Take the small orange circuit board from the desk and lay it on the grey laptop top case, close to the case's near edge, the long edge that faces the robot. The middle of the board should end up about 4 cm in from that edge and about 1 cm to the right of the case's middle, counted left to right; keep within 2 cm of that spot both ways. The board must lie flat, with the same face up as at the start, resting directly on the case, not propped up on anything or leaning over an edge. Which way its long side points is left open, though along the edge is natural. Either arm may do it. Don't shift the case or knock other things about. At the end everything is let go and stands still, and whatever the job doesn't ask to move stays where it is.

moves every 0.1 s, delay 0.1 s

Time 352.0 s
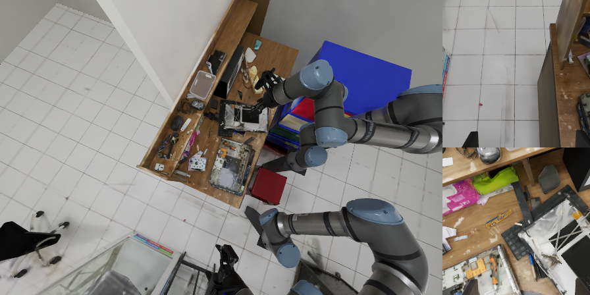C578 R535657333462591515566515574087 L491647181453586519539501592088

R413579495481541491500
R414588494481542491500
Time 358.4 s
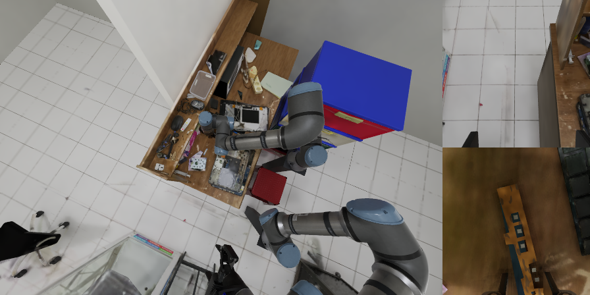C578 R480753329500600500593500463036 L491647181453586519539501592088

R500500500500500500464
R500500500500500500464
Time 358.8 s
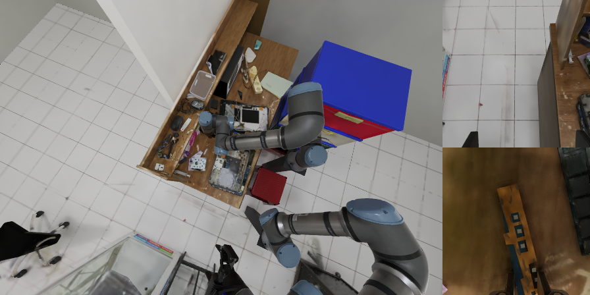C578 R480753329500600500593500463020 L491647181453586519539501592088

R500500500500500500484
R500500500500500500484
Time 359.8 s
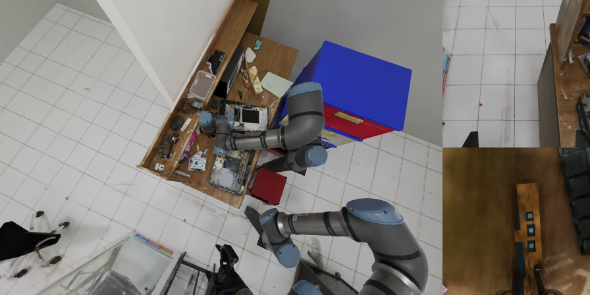C578 R480752329501600500593499463016 L491647181453586519539501592088

R505437494
R515433484
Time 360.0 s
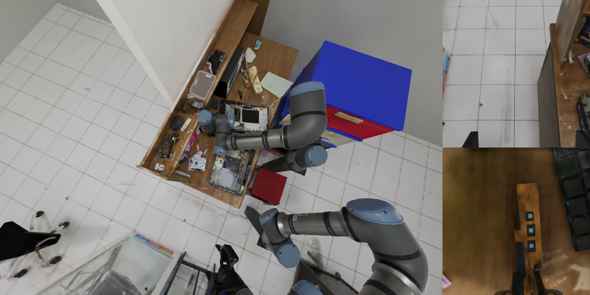C578 R481748329501600500593499463016 L491647181453586519539501592088

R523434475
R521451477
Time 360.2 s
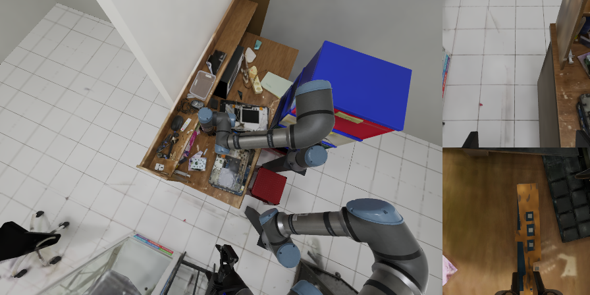C578 R482740328501600500593499463012 L491647181453586519539501592088

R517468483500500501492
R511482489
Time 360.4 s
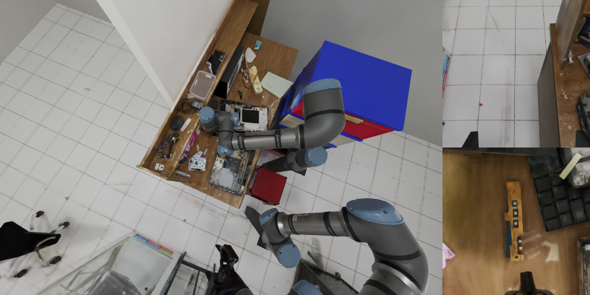C578 R485733325501600500593499463001 L491647181453586519539501592088

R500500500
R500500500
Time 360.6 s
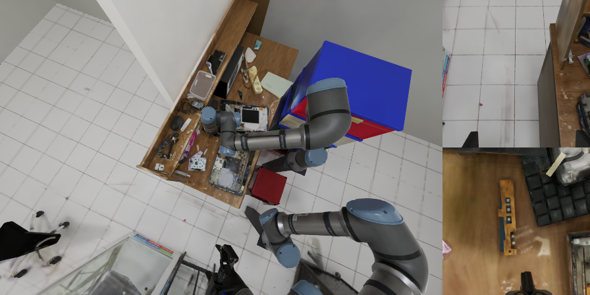C578 R486731323500600500593500463000 L491647181453586519539501592088

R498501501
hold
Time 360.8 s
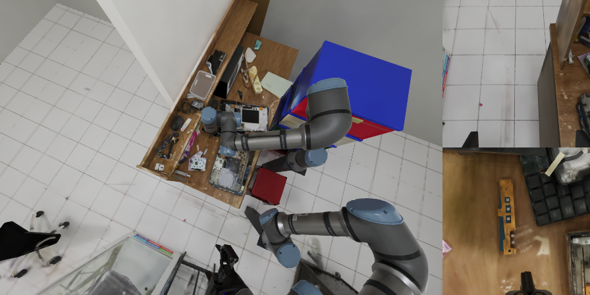C578 R486731323500600500593500463000 L491647181453586519539501592088

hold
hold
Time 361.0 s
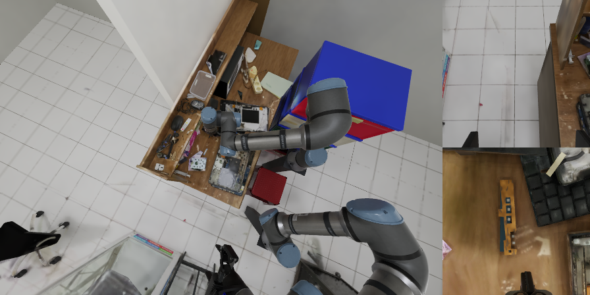C578 R486731323500600500593500463000 L491647181453586519539501592088

R499504504500500499530
R499507509500501499530
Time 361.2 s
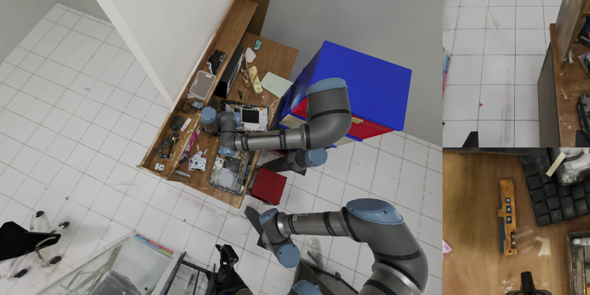C578 R486731323500600500593500463000 L491647181453586519539501592088

R499511513500501499530
R499513516500501500530
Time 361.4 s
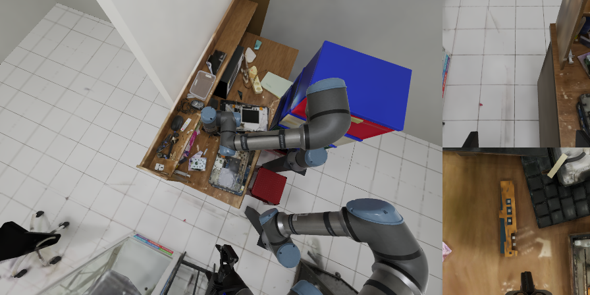C578 R486732324500600500593500462005 L491647181453586519539501592088

R499513516500501500518
R498514516
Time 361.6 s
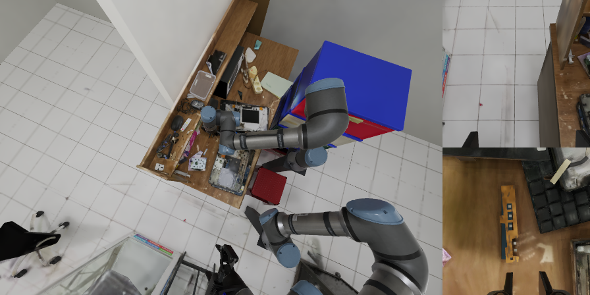C578 R486734326501600500592499462028 L491647181453586519539501592088

R498515516
R498517516500501500500
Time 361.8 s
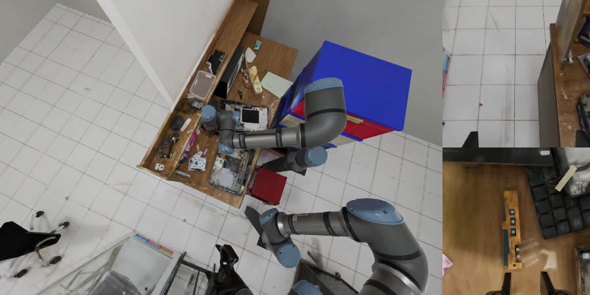C578 R486735328500600500592500462030 L491647181453586519539501592088

R498517516
R498518516
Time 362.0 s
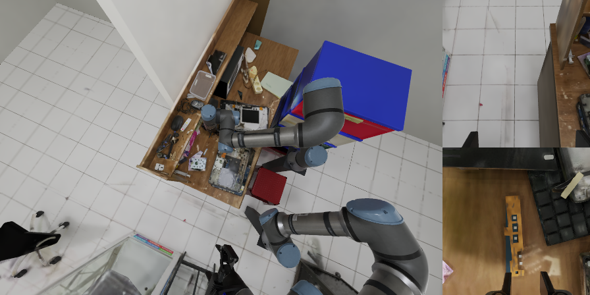C578 R486737330501600500592500461029 L491647181453586519539501592088

R499515514
R499515512
